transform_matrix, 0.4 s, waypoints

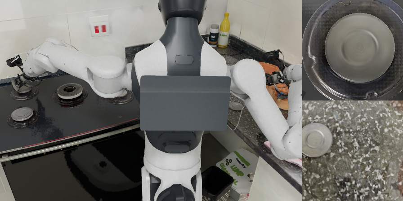R 252 -447 167, 76 31 -57, 39 -92 3, 101. L 508 765 38, 45 55 -70, 76 -64 -2, 100. Camera -937 144 856, 83 -4 -55, -5 -100 0
right matrix: 0.516 0.391 0.762 0.252 0.245 -0.920 0.306 -0.447 0.821 0.029 -0.570 0.167; gripper: 0.101
left matrix: 0.463 0.764 0.449 0.508 0.529 -0.645 0.552 0.765 0.711 -0.018 -0.703 0.038; gripper: 0.100

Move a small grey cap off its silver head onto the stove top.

right gripper: 0.100
left matrix: 0.465 0.765 0.446 0.515 0.523 -0.644 0.559 0.762 0.715 -0.026 -0.699 0.040
